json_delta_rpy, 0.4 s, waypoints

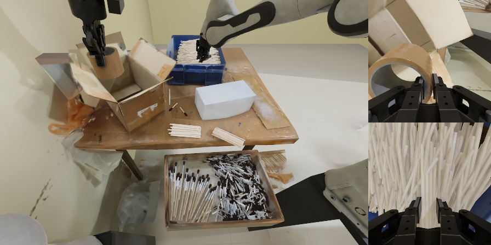R 790 -135 123, 32 11 -94, -91 -23 -34, 22. L 464 294 339, -4 18 -98, -100 6 5, 11. Camera -5 150 561, 61 -15 -78, -23 -97 0

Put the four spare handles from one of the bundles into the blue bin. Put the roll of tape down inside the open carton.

{"right": {"position": {"x": 7.0, "y": -3.8, "z": 5.7}, "rotation": {"roll": -0.9, "pitch": -0.5, "yaw": 0.2}}, "left": {"position": {"x": 59.1, "y": -16.6, "z": -66.0}, "rotation": {"roll": 0.1, "pitch": 0.7, "yaw": 0.5}, "grip": 0.00}}
